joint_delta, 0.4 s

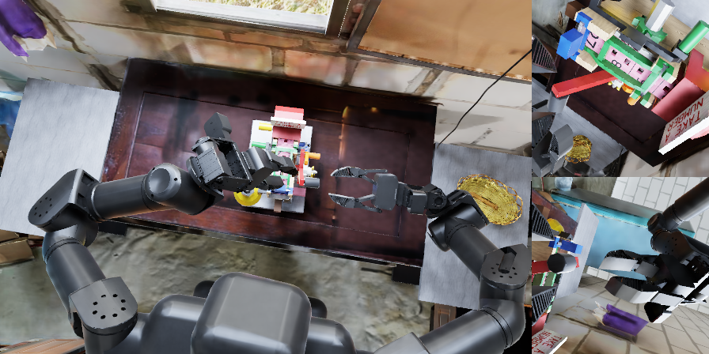R joints -67 -55 117 -75 -64 -68 49, 374 -132 244, -4 100 0, 95 4 31, 42. L joints -48 44 -52 -135 165 -23 74, 367 -17 293, 14 -62 -77, 57 -59 57, 37. Camera 148 -8 1376, 19 3 -98, 16 -99 0

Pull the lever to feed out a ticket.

R508501486491514509489500 L500500500500500500500501
